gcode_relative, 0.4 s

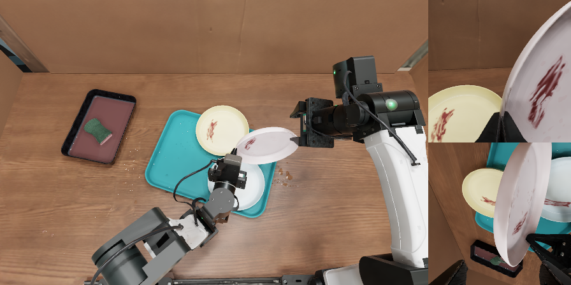R 362 -158 298, 32 36 -88, -94 3 -33, 52. L 352 -25 165, 96 -28 -6, -28 -96 7, 3. Camera 77 46 859, 40 -2 -91, -2 -100 1

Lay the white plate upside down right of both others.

T1 G91 G1 X0.0 Y0.0 Z0.0 A0.0 B0.0 C0.0 S50.4
T2 G91 G1 X0.4 Y0.2 Z-0.6 A0.1 B0.0 C0.0 S0.0
